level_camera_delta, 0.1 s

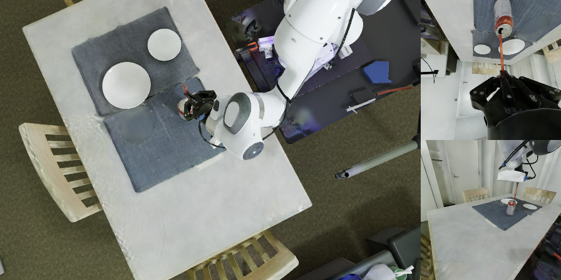R -63 1132 303, -54 58 61, -75 0 -67, 7. Camera 1410, 1 99 13, 100 -1 0

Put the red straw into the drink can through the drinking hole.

R499511499501500500493
